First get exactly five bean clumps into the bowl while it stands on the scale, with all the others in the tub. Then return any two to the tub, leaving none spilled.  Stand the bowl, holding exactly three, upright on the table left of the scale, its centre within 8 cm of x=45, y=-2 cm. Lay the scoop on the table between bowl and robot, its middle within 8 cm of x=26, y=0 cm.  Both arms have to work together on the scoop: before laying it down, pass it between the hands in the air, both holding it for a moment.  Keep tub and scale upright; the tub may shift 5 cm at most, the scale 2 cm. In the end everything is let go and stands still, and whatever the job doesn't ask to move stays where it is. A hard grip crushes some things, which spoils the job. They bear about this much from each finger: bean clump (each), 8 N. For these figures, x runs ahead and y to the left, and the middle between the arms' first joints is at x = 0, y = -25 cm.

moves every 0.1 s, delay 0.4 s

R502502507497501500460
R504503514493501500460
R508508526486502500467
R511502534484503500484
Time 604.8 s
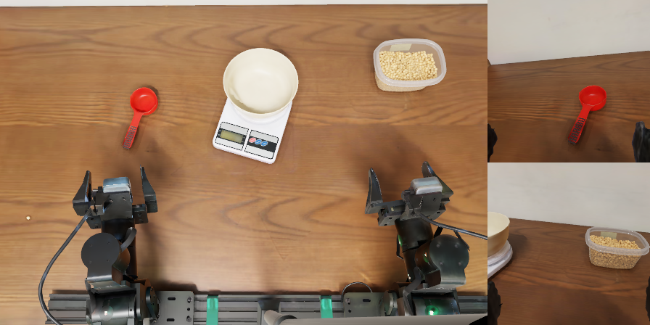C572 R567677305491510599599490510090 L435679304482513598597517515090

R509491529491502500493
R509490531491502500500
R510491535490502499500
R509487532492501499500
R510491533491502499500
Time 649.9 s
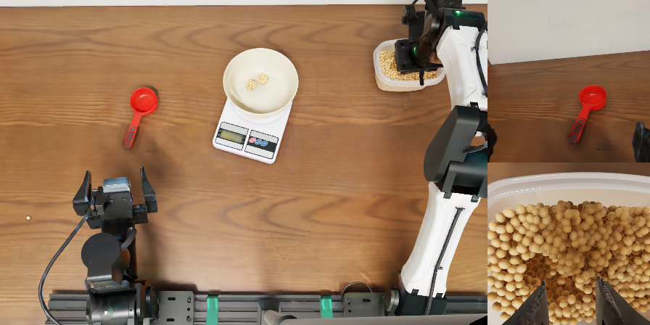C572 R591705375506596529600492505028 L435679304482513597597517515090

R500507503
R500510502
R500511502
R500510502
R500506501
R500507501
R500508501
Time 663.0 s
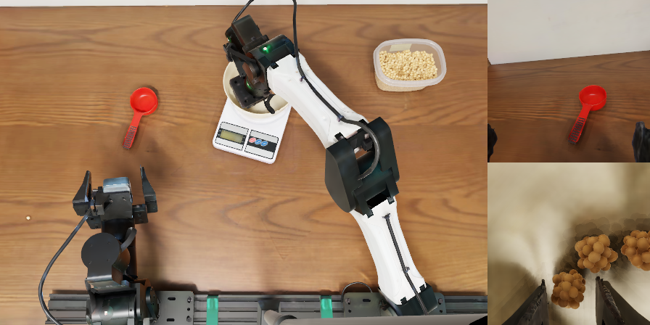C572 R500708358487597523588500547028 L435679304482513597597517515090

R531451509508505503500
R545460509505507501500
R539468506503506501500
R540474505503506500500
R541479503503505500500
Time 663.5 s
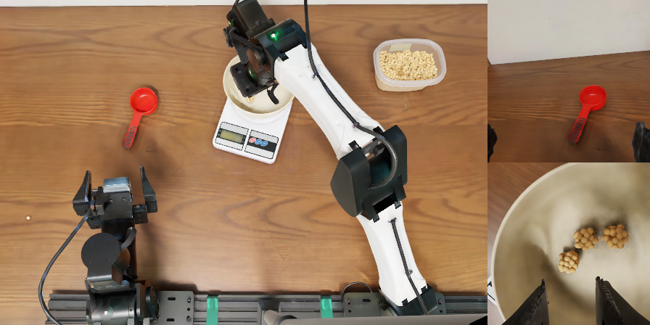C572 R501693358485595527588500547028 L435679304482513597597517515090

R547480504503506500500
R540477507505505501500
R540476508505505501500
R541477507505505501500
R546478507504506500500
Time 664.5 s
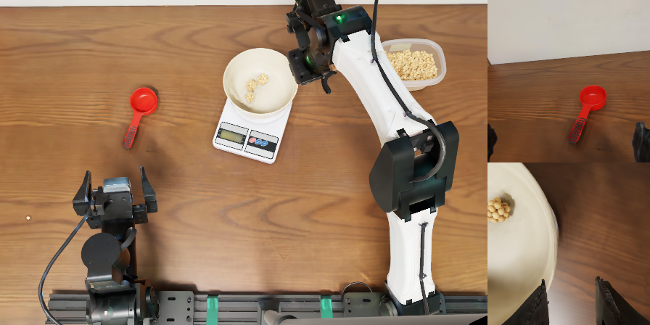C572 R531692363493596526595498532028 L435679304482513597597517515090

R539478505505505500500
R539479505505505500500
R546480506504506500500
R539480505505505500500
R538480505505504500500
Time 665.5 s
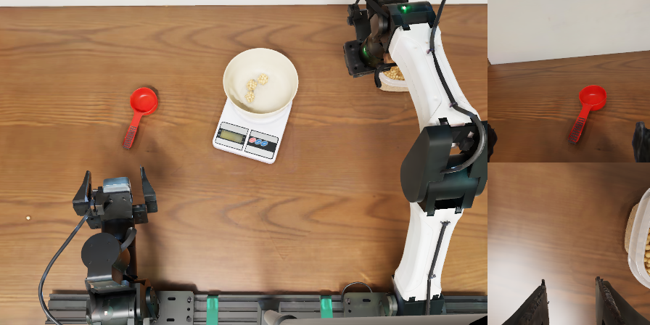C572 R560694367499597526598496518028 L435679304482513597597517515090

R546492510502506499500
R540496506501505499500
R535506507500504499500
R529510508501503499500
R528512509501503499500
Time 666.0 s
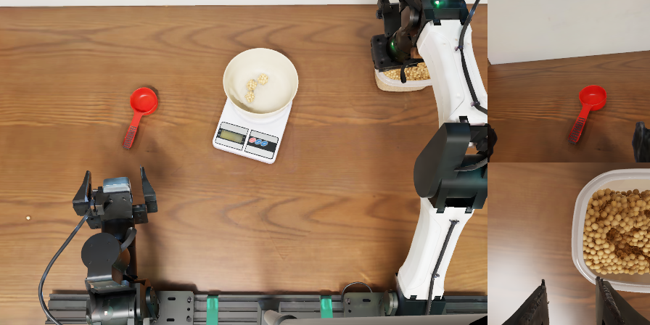C572 R574692369502596527599494511028 L435679304482513597597517515090

R528511508501504499500
R523505507502503499500
R516502509503502499500
R512500509504501499500
R510502507503501499500
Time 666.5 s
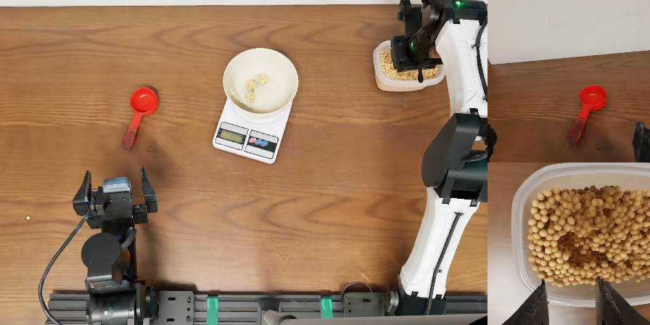C572 R586698371504597525600494506028 L435679304482513597597517515090

R510503505
R510506503
R510508502
R510509501
R509508500
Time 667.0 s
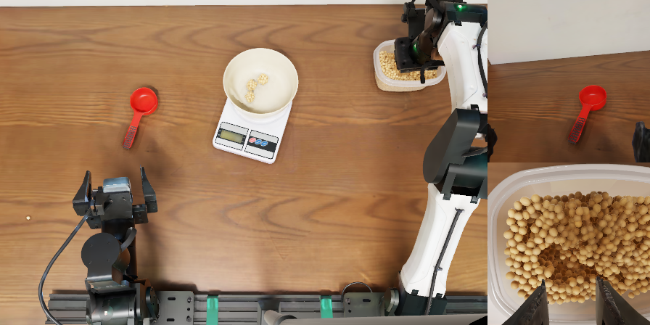C572 R589701373505596526600494505028 L435679304482513597597517515090

R509506498
R509505497
R509503498
R509503498
R509502498
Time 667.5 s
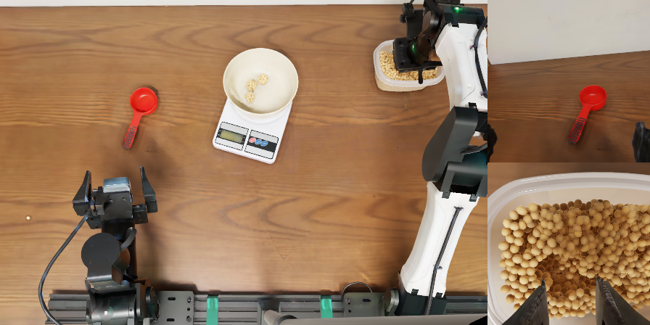C572 R589704375505596527600493505028 L435679304482513597597517515090

R508501498
R505501499
hold
hold
hold
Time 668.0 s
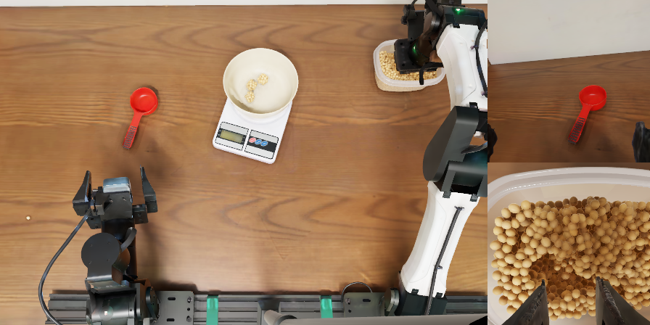C572 R590705374505596527600493504028 L435679304482513597597517515090

R500503501
R500506501
R500509501
R500507500
R501507501
R501507502
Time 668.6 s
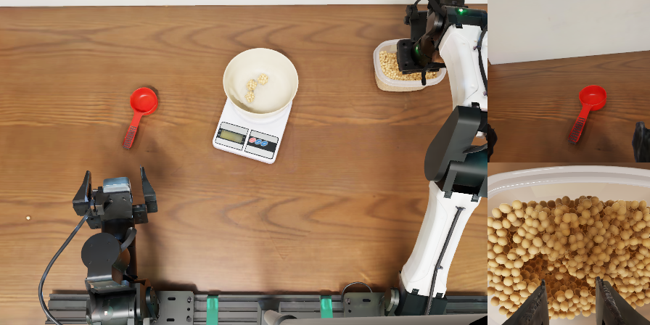C572 R591705375506596527600493504028 L435679304482513597597517515090

R501508502
R501505501
R501506501
R502507502
R502508502
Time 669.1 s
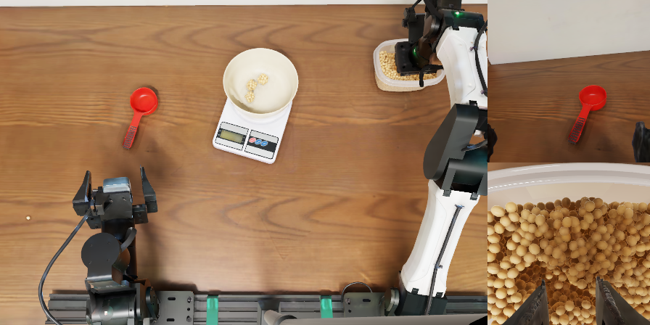C572 R591708375506596527600493504028 L435679304482513597597517515090

R502506501
R502505501
R502506502
R502509501
R502507500
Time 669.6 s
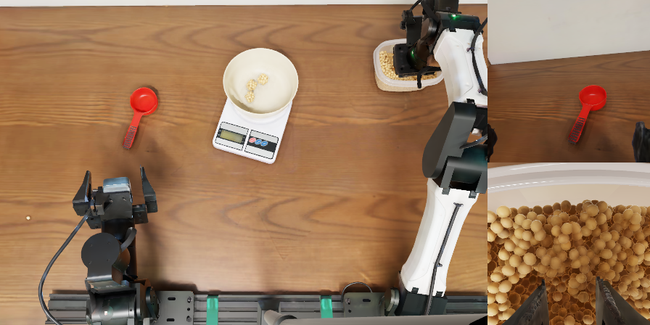C572 R592711376505596527600493504028 L435679304482513597597517515090

R501504499
hold
hold
hold
R501500500500501500491
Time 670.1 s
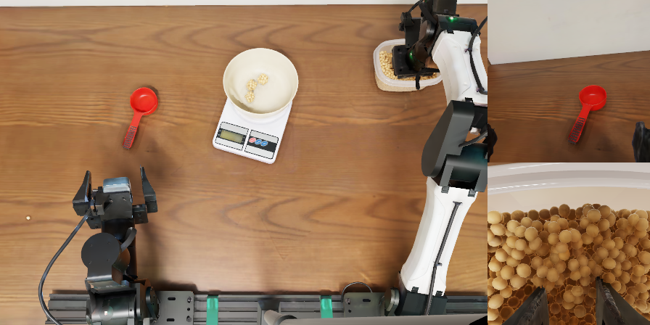C572 R592713377506596527600493504028 L435679304482513597597517515090

R501500500500501500491
R501500500500501500495
hold
hold
hold
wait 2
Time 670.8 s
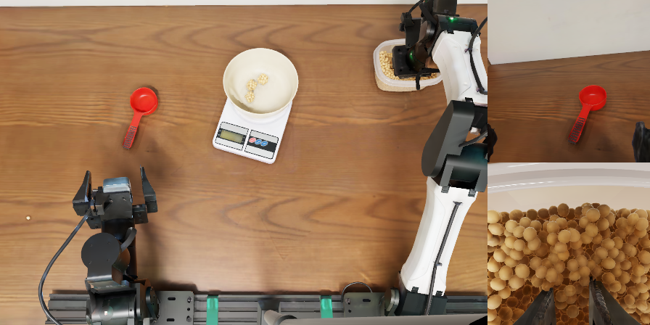C572 R592714377506596527600493504020 L435679304482513597597517515090

R501490502502501500500
R501480504504501499500
R501467505507500499500
R501453507510500498500
R500439502507503499500
R499425497504505501500
R499431498506505500500
R500445504510504499500
R499465497507503500500
R498473493505502500500
R498473492504502500500
R497471493505502500500
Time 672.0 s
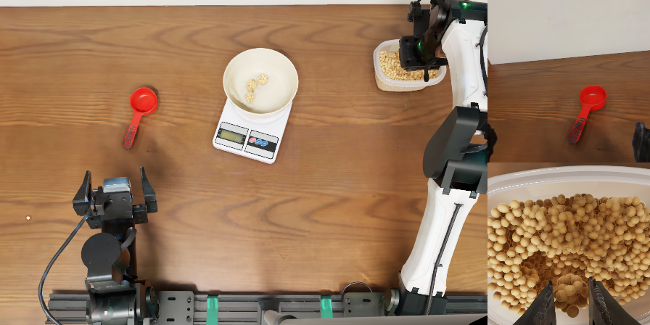C572 R592702374505597525600494501020 L435679304482513597597517515090

R498469495506501499500
R498469498506501499500
R499469501506501499500
R499471502506501499500
R499471502506500499500
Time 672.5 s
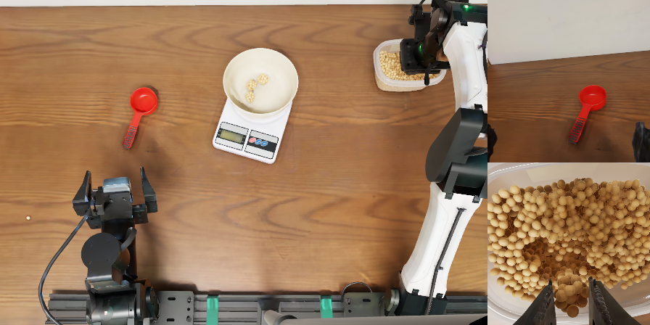C572 R591702371505597523600495499020 L435679304482513597597517515090

R499471502506500499500
R499473502506500499500
R499481501504500499500
R499492500
hold
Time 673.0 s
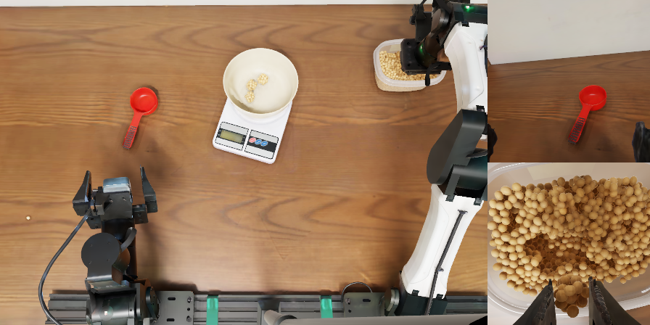C572 R591700371505597524600495498020 L435679304482513597597517515090

R499504499
R499504499
R499504499
R499504500
R499504500
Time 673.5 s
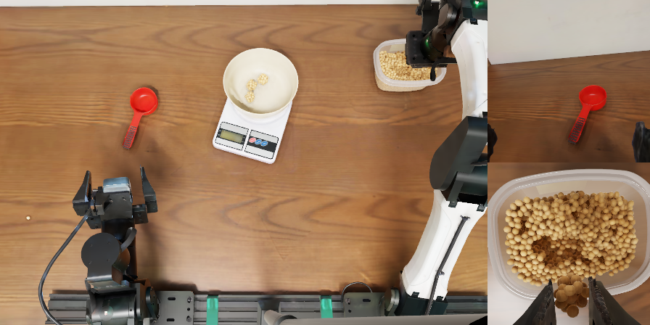C572 R591693371506595529600494497020 L435679304482513597597517515090

R500504500
R500503500
R500503500
R500503500
R500503500
R500503500
R500503500
R500503500
R500503500
R500503500
R500503500
R490500499500498501500
R480498498499497501500
R468494496499495501500
R456490495500493502500
R455486495501493501500
R456481493501494502500
R457474493503494502500
R457470494505494502500
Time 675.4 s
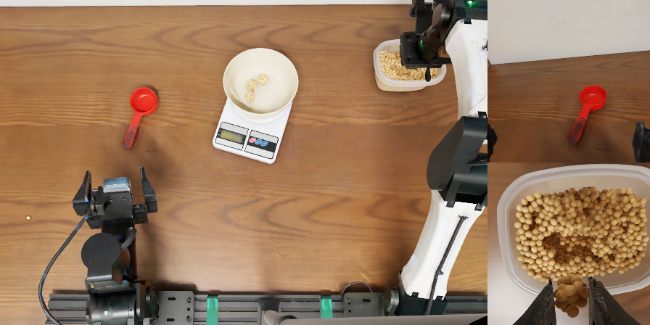C572 R586694371505596528600495500020 L435679304482513597597517515090

R455469495505494502500
R453471493504494502500
R455475494504494502500
R455474497506494502500
R455474498506494503500
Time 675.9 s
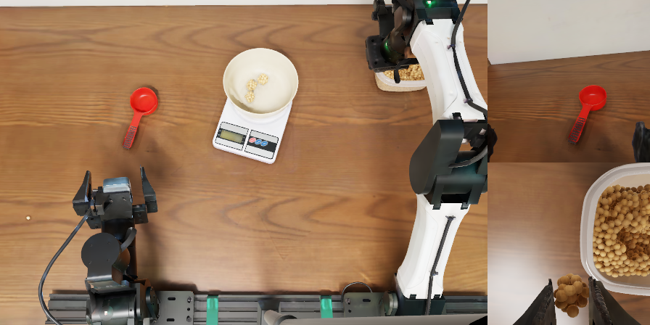C572 R569694369501597525599496510020 L435679304482513597597517515090

R455473498506494503500
R454473498506494503500
R454475498506494503500
R455479498505494503500
R455483498504494503500
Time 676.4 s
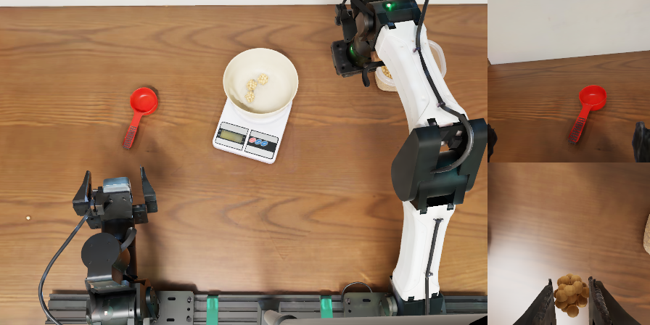C572 R551693366498597523598497520020 L435679304482513597597517515090

R454487499503494503500
R455495498501494502500
R457509498500494502500
R459518499500495502500
R464521501500496502500
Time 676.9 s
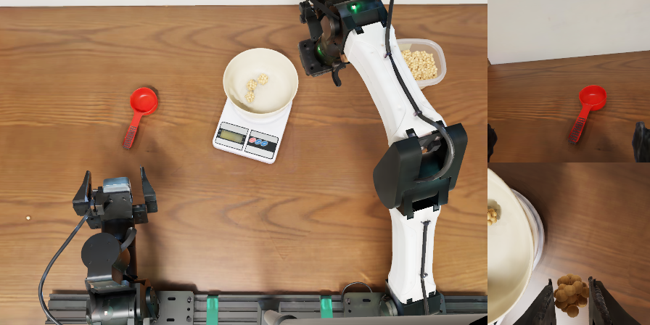C572 R533686364493596527596498529020 L435679304482513597597517515090

R474527503500497501500
R483528505
R491528504499500501500
R495529500
R495526499
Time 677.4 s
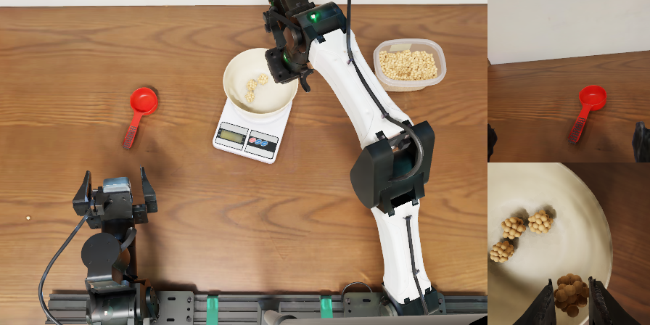C572 R517692363490596525593500537020 L435679304482513597597517515090

R496523498
R496519498
R496517498
R495515498498499500500
R495515498
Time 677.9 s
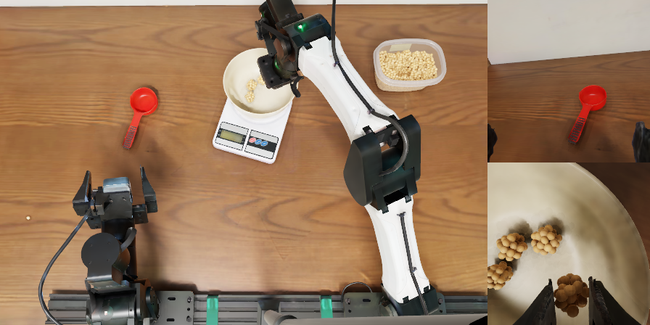C572 R514701365490596526593500537020 L435679304482513597597517515090

R495516499
R495515499
R495512498
R496511497
R496508497
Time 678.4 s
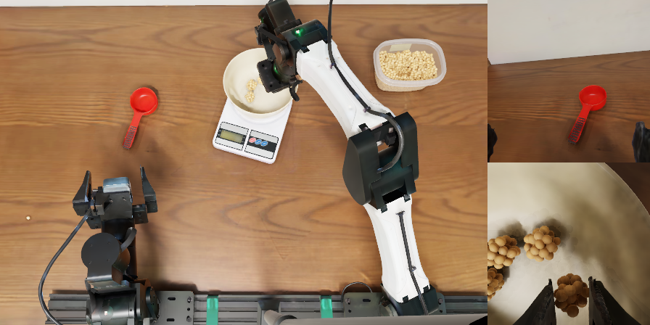C572 R514705365490596525593500536020 L435679304482513597597517515090

R496507497
R496507497
R495507497
R496506497
R497504498
R498503499
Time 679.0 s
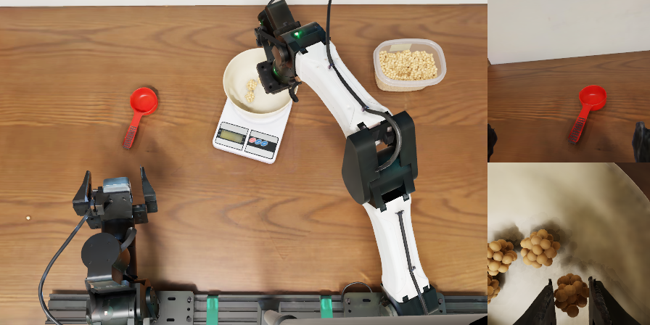C572 R514707365490596525593500536020 L435679304482513597597517515090

hold
hold
hold
hold
R500500500500500500509
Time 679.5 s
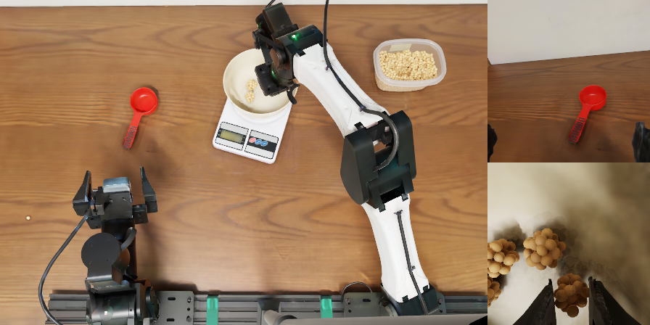C572 R513709365490597524593500537020 L435679304482513597597517515090

R500500500499500500509
R500500500500500500505
hold
R500497500
R500497501
R499487502502500501500
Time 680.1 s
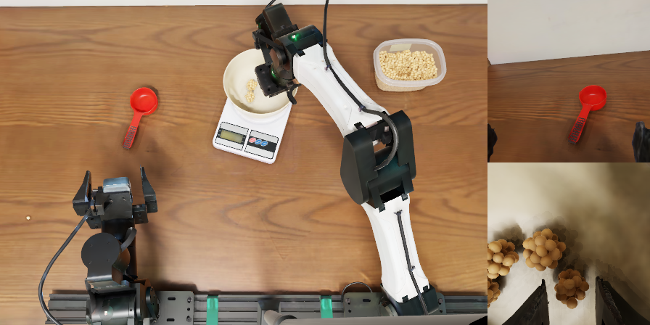C572 R513709365490597524593500537028 L435679304482513597597517515090

R499477503504500502500
R498463505507500503500
R498450506510500504500
R495430504511499504500
R493413502512497505500
R492423505512497505500
R508437507511500504500
R526454504506503502500
R537462502504505500500
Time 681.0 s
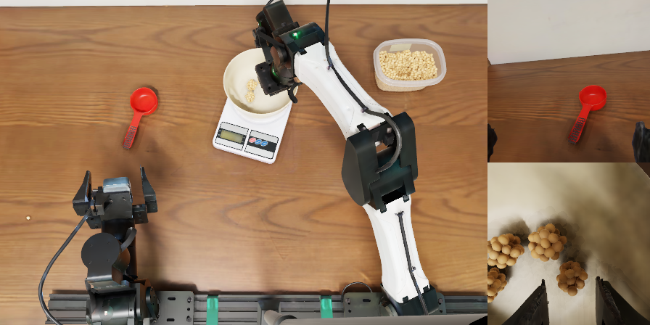C572 R513704364490596525593500537028 L435679304482513597597517515090

R546468504504506500500
R552472504504506500500
R553478503503506499500
R536480503504503500500
R534481503504503500500
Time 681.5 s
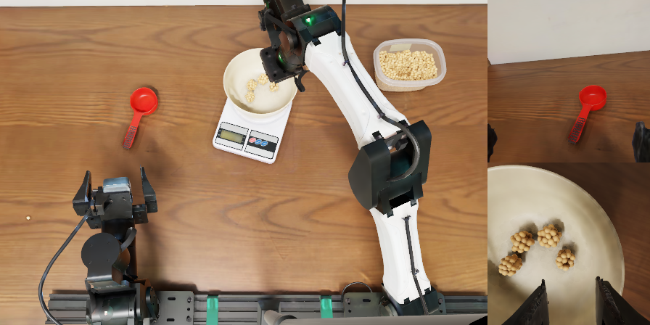C572 R517691365489595529594500535028 L435679304482513597597517515090

R537481502504503500500
R545480502504504499500
R537478503505503500500
R537478503505503500500
R538480503504503499500
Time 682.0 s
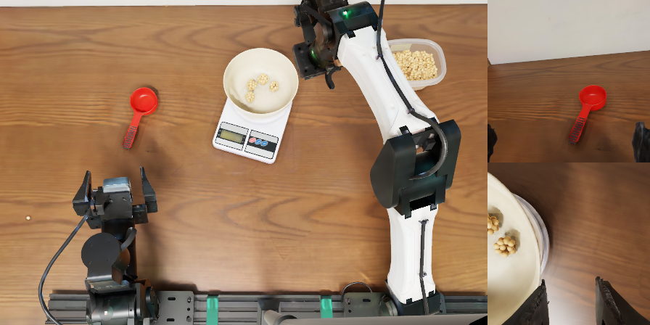C572 R533692365493596527596499527028 L435679304482513597597517515090

R545481502504504499500
R537481502504503499500
R537482501504503499500
R538481502504503499500
R545482502504504499500
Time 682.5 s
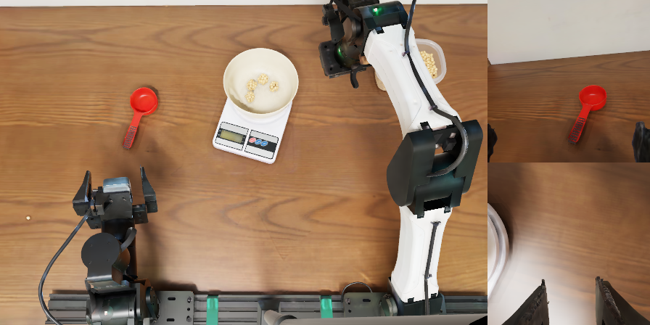C572 R547692366496596527598498521028 L435679304482513597597517515090

R537481502504503499500
R537483501503503498500
R538485501503503498500
R545486501503504498500
R538486501502504498500
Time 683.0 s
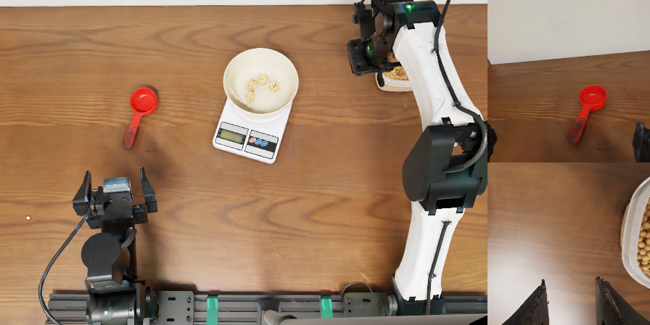C572 R562693367499597526599497514028 L435679304482513597597517515090

R538488501502504498500
R539490503502503498500
R545493505501504497500
R538495504501503498500
R533506505500503498500
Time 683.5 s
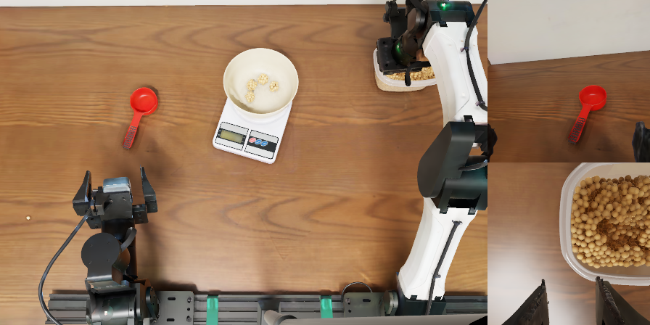C572 R576693367502597525600496507028 L435679304482513597597517515090

R527513505500502498500
R527515507500502498500
R527514507500502498500
R523508505
R518505507502501498500
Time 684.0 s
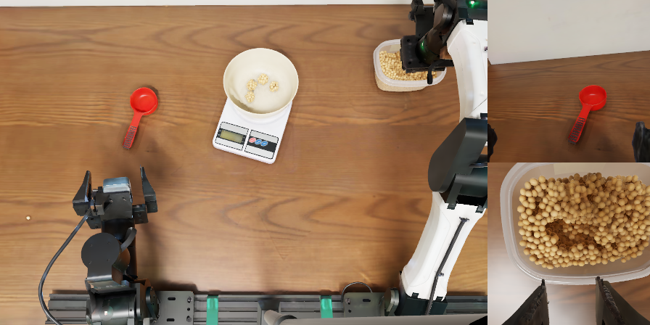C572 R588694368504597525600495502028 L435679304482513597597517515090

R513502508503500498500
R512503507503500498500
R511505505
R511508502
R511510500
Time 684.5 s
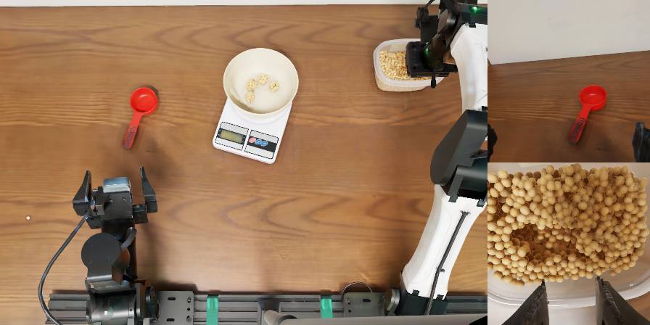C572 R594701369505597522600495499028 L435679304482513597597517515090

R510512499
R510512498
R510509497
R510506497
R510504498
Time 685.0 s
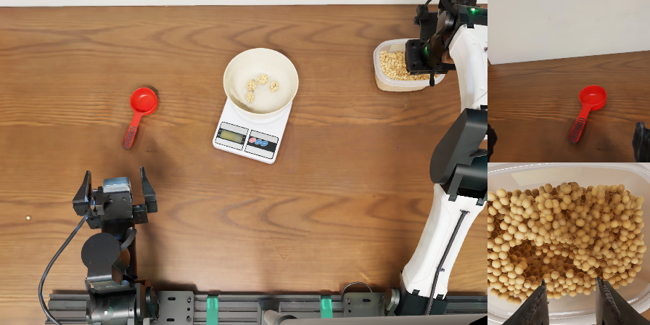C572 R594702372505597526600495499028 L435679304482513597597517515090

R510504498
R509503498
R505502499
hold
hold
